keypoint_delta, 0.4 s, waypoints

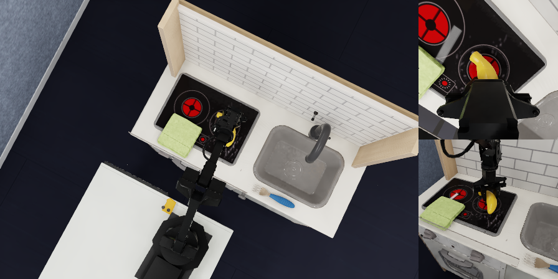R 71 1399 225, -1 100 -1, 97 1 25, 30. Camera 1445, 1 99 13, 100 -1 0

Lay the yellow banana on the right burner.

R493510506524500506475500493
